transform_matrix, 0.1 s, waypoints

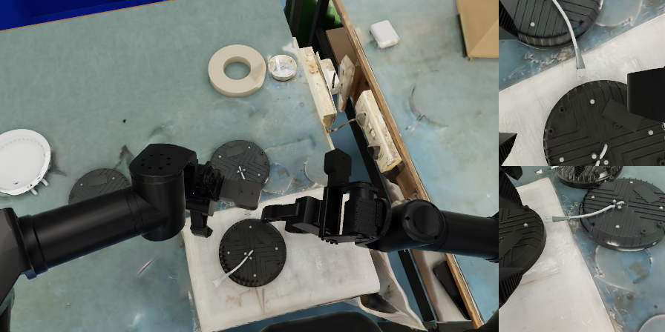R 332 -47 64, 24 54 -81, -34 -74 -59, 62. L 395 79 32, -5 -11 -99, -89 45 0, 94. Camera 155 54 889, 36 -9 -93, -23 -97 0
right matrix: 0.911 -0.335 0.240 0.332 -0.412 -0.737 0.535 -0.047 -0.003 -0.587 -0.810 0.064; gripper: 0.062
left matrix: -0.446 -0.894 -0.053 0.395 -0.887 0.449 -0.111 0.079 0.123 -0.003 -0.992 0.032; gripper: 0.094

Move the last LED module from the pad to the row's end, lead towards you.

right matrix: 0.891 -0.366 0.269 0.317 -0.454 -0.720 0.525 -0.044 0.002 -0.589 -0.808 0.064; gripper: 0.061
left matrix: -0.471 -0.881 -0.057 0.385 -0.874 0.474 -0.109 0.079 0.123 -0.002 -0.992 0.032
